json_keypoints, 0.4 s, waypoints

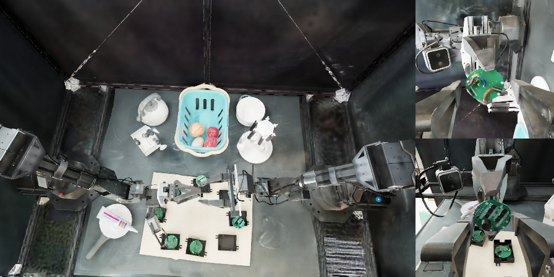R -46 -6 211, -11 99 0, 99 11 0, 41. L -47 8 212, 2 -100 -3, 0 3 -100, 57. Camera -149 -20 959, 34 1 -94, 4 -100 1
{"right": {"points": [-32.5, -125.0, 211.2, -76.0, -9.1, 211.0, -15.4, -2.3, 211.0]}, "left": {"points": [-49.8, 128.2, 214.9, -47.3, 9.3, 173.0, -47.6, 7.3, 250.3]}}

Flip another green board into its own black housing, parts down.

{"right": {"points": [-32.5, -125.0, 211.2, -70.4, -8.4, 211.1, -20.8, -3.0, 211.1]}, "left": {"points": [-49.0, 127.8, 215.1, -46.1, 8.9, 174.6, -46.3, 6.9, 249.4]}}
